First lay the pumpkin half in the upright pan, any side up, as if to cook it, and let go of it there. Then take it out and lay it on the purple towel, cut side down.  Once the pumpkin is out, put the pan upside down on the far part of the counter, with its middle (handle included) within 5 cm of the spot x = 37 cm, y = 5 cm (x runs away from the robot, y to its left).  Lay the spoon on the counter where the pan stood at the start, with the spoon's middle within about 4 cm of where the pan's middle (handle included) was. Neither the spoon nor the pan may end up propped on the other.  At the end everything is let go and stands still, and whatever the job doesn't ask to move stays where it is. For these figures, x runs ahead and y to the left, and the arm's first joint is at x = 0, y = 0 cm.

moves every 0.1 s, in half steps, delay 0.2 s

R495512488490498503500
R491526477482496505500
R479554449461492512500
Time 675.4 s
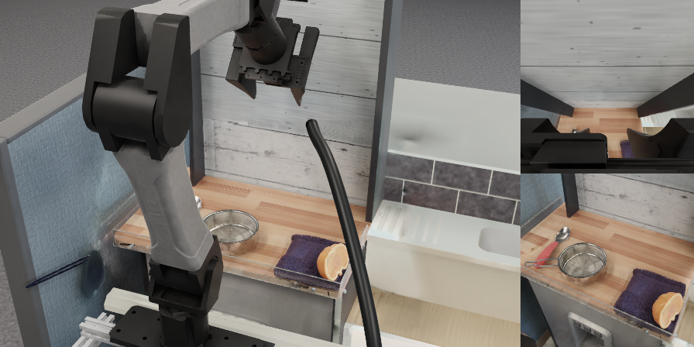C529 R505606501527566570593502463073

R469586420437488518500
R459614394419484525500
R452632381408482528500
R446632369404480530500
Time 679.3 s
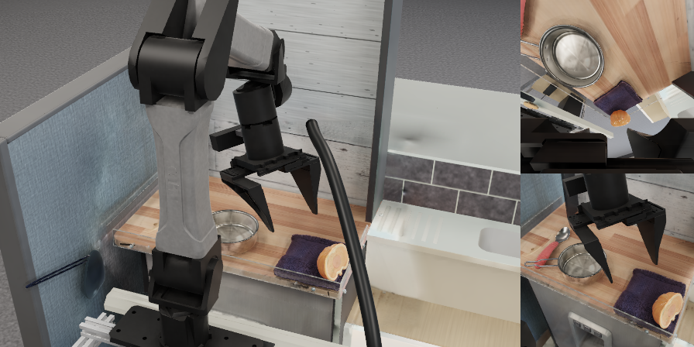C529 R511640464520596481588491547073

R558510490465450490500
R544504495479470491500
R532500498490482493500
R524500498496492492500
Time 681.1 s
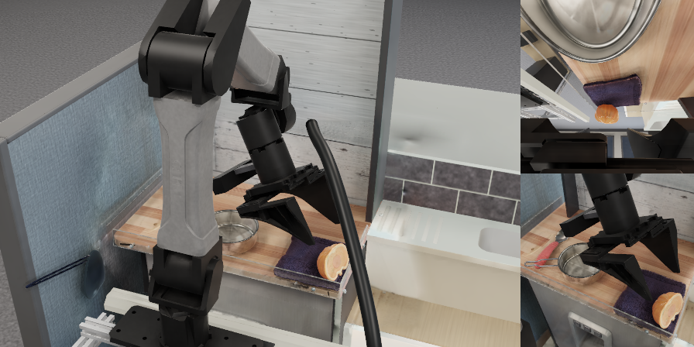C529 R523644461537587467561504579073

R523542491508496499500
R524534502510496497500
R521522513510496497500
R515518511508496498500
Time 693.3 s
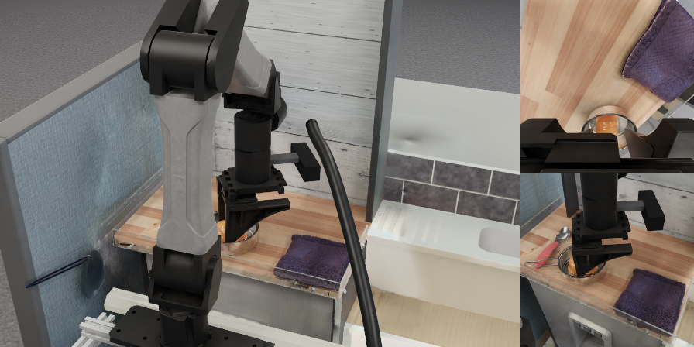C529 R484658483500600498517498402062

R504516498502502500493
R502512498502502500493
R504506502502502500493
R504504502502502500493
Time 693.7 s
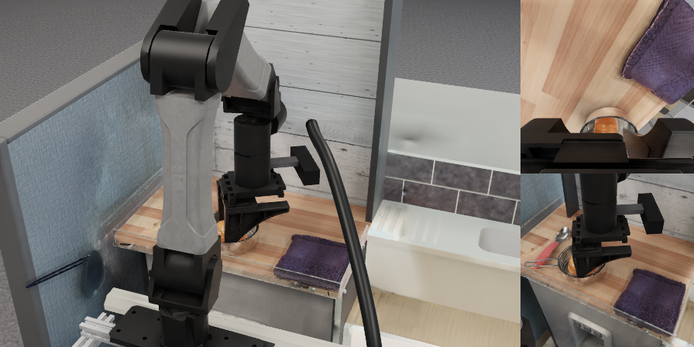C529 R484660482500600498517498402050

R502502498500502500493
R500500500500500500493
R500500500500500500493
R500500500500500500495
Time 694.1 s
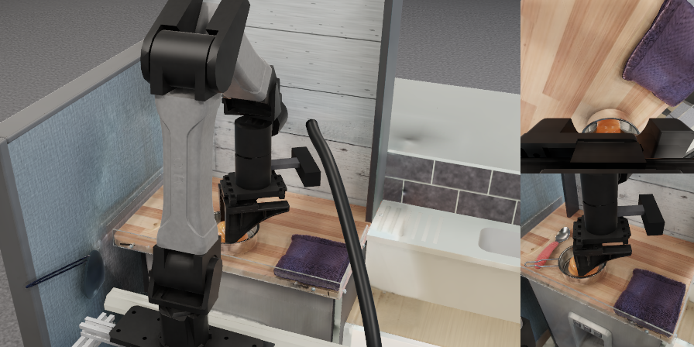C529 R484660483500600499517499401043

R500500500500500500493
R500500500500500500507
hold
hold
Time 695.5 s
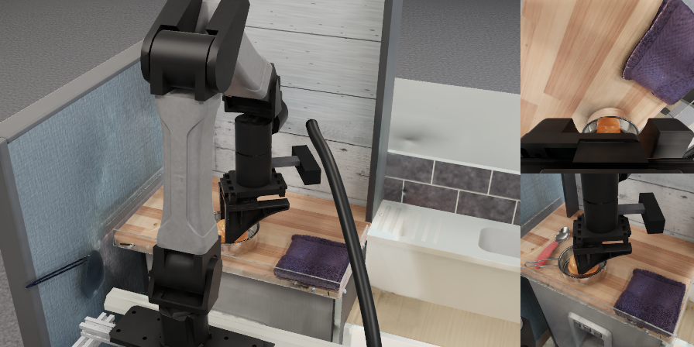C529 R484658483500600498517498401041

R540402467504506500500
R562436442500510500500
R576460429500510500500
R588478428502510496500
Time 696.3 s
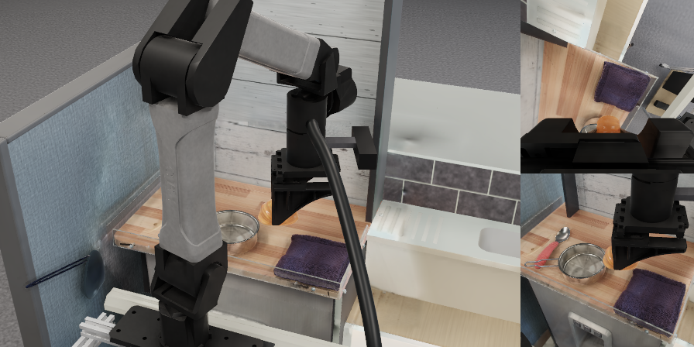C529 R505645472502600501496501400041

R559548488496486504500
R536538506502484500500
R525530512506486496500
R519520515508488494500
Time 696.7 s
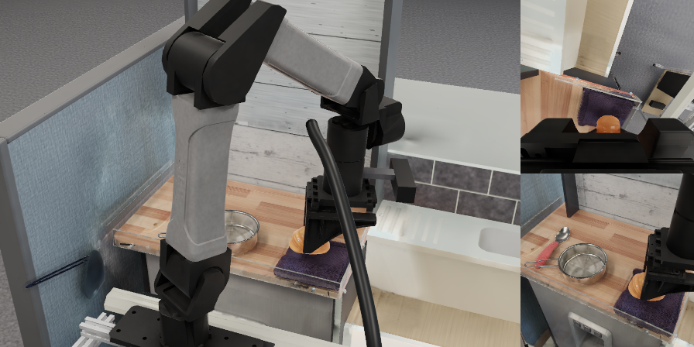C529 R516652465497600497493497400041

R511520509506490496500
R504518504502492498500
R500514502500494500500
R500506502500494500500
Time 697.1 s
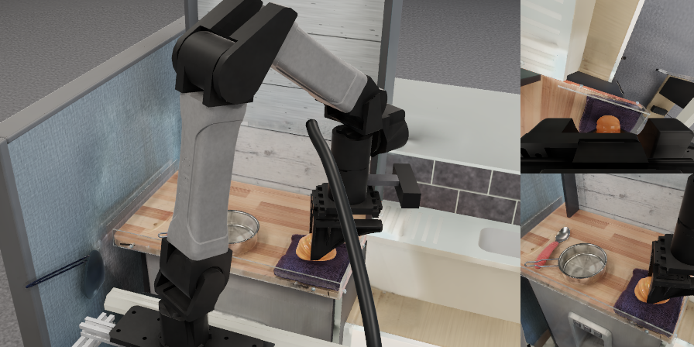C529 R518656466499600499496499400041

R500504502500494500500
R498502500500494500500
R498502500500494500500
R498500498500494502500
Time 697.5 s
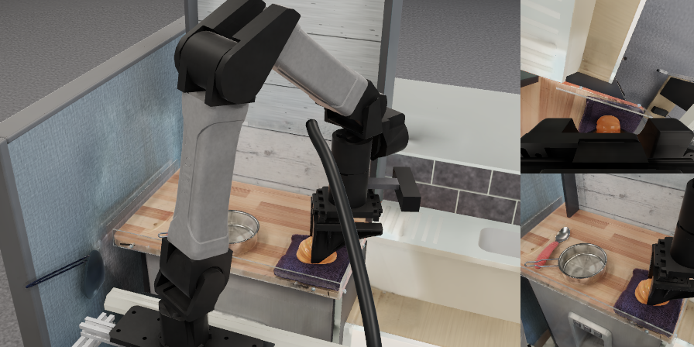C529 R518657467500600499496499400041

R498500498500494502500
R498500500500494502500
hold
hold
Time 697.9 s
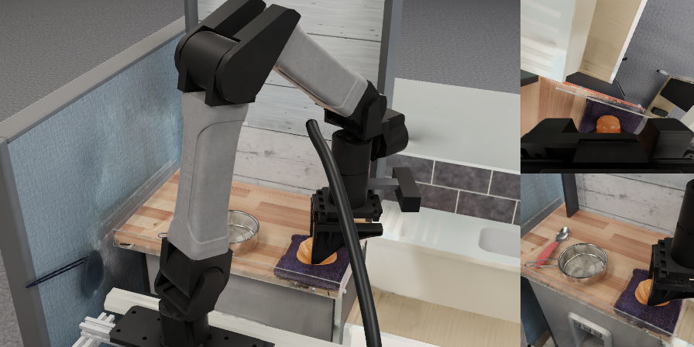C529 R518657466500600499497499400041

hold
R498496502
R498496502
R498496502500500500522
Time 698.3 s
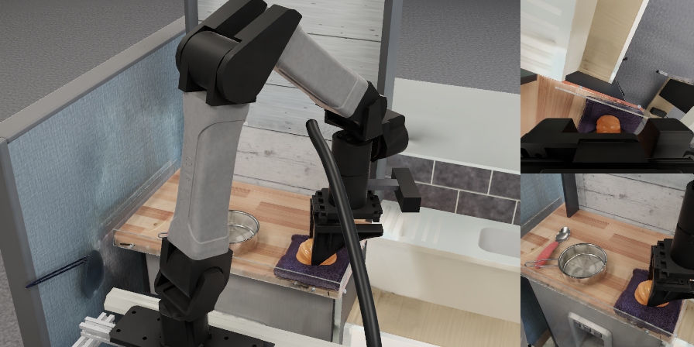C529 R518658466499600499499499400041

R498496502500500500522
R500498502500500500514
hold
hold
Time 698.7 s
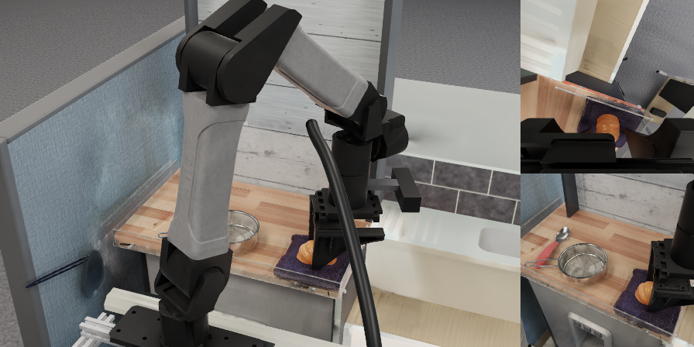C529 R518658466499600499499499400064

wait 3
R500486500
R500476500
R490450507498498494500
R479428511495496488500
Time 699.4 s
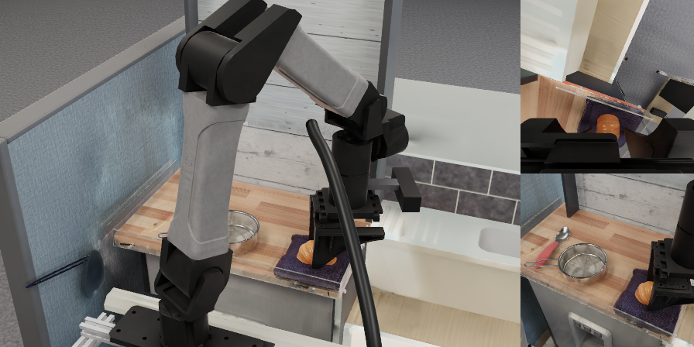C529 R519657466500600499499499400062

R438430532494490472495
R405440550491484454495
R380470560498484444493
R371500552502488442493
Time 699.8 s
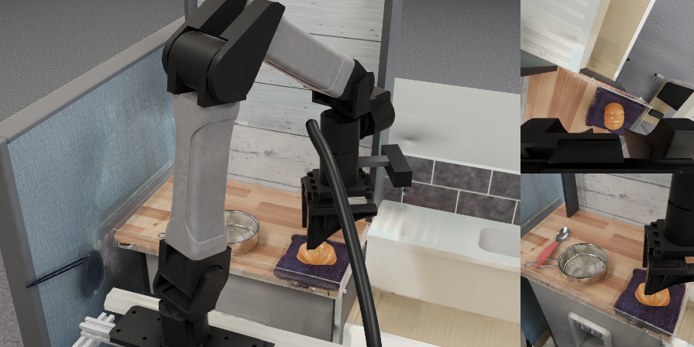C529 R514650472507600499506499400057

R406522528507502451493
R448522531517512457493
R494512526522518469493
R513500521523518477493
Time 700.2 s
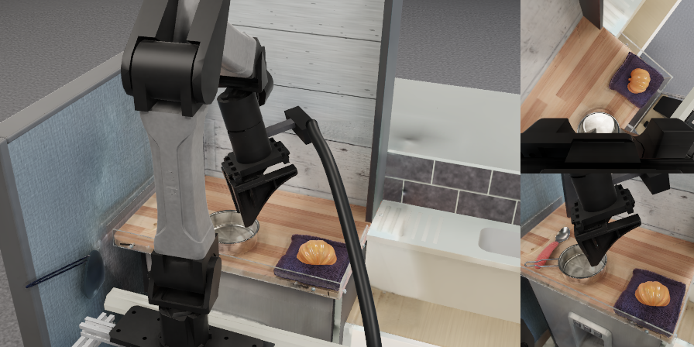C529 R491649479528596499524492403045

R519494517519514483495
R513492513515508489493
R509494509511506491500
R506496508510504493500
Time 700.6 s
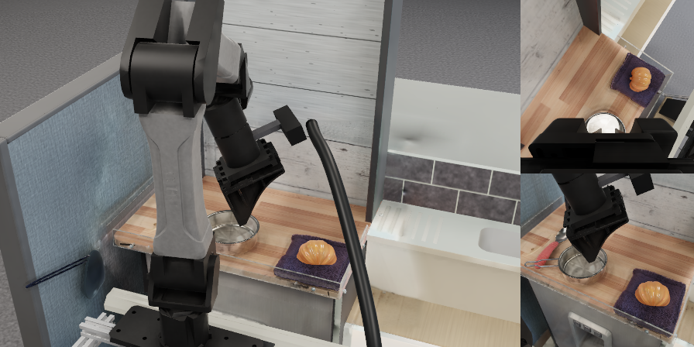C529 R491651481537593502517495402028

R504496506508504494500
R502498504506502496500
hold
hold
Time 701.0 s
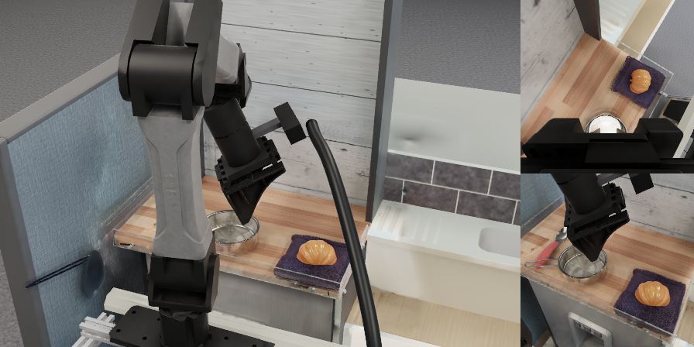C529 R492650482540592505515498401032

hold
hold
R500512498
R500522498
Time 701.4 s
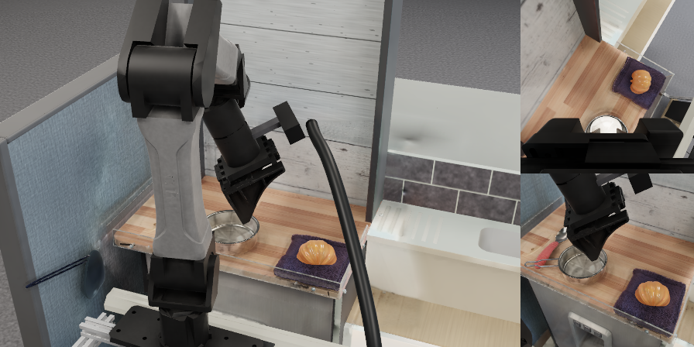C529 R492650482541591506515500401032

R502538500
R506550506
R519544515
R531538522
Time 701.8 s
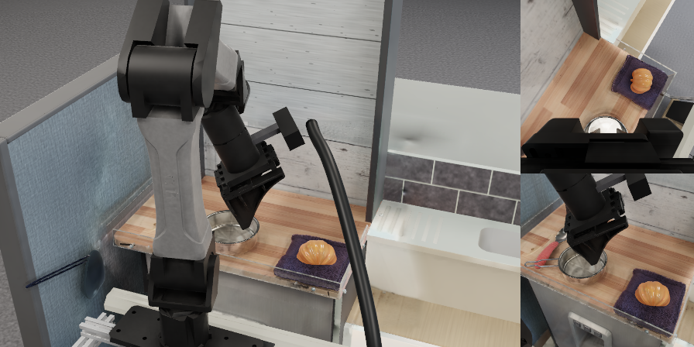C529 R492653482541591506515500401032

R544524529
R552514531
R552506537
R553500547500494502500
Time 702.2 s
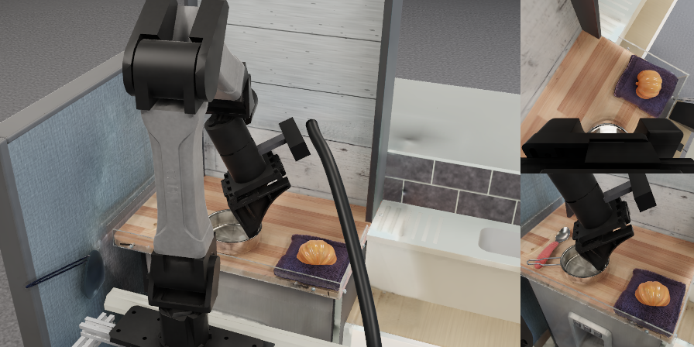C529 R495658483541591505513500401032

R551500549500492502500
R551502545500492504500
R540504536498494504500
R532504530498494506500
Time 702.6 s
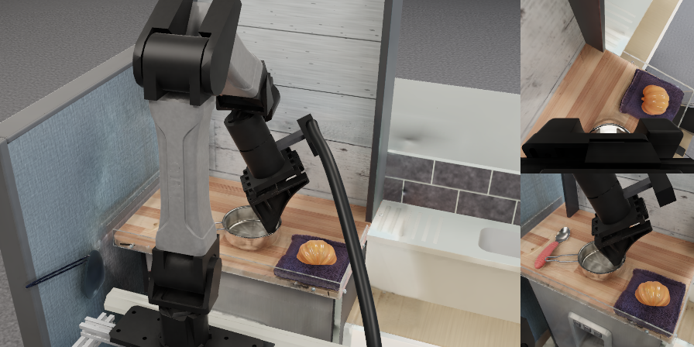C529 R503658488543590505513499401032

R517504523498494506500
R509506515499494508500
R505506512499494508500
R503506512499494508500
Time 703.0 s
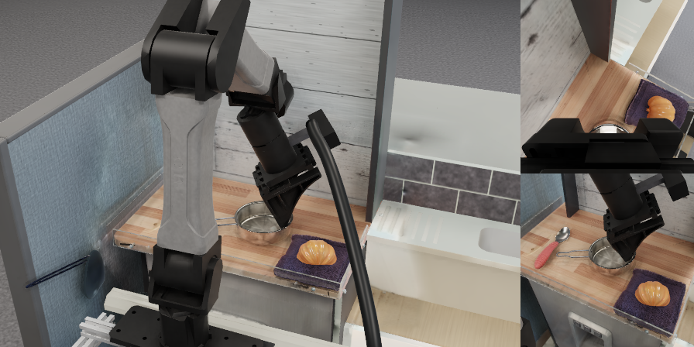C529 R507658491543590505513499401032

R503506512501496508500
R503506514501496508500
R503506512500496506500
R501504508
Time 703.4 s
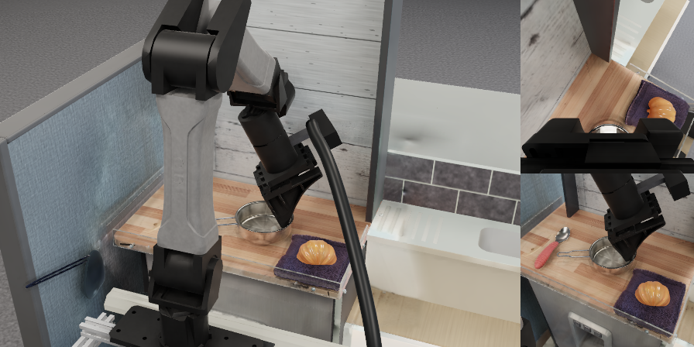C529 R508658491542590505514499401032

R498502504
hold
hold
hold
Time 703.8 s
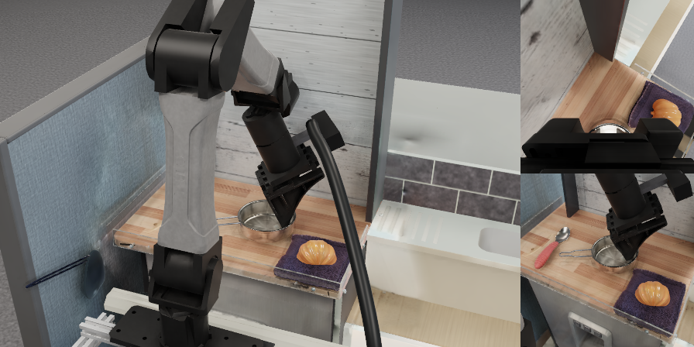C529 R508658492540591506516499401032

hold
R500492498
R498482498
R488458495
R475438488
R436434476496504500500
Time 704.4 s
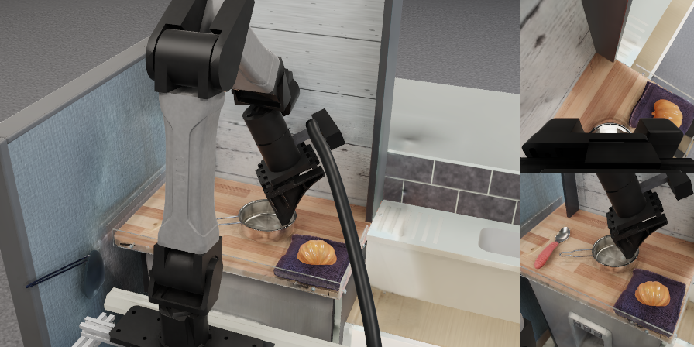C529 R508658493540591507516500401032

R402436466494506500500
R365456458492506501500
R355476449490510497500
R362488443492512495500
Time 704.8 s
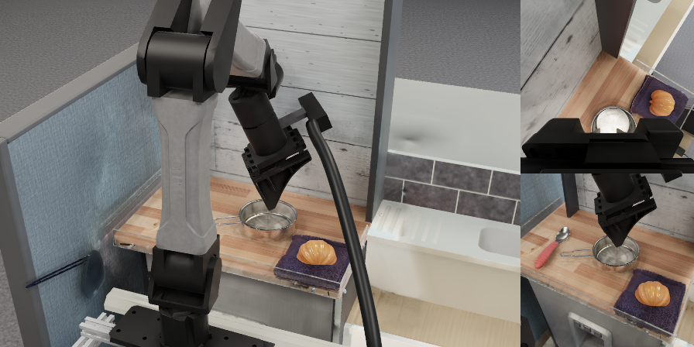C529 R499651495539592509518502402032

R370492436495514490500
R406494438497514490500
R436496440499516488500
R481496449497516488500
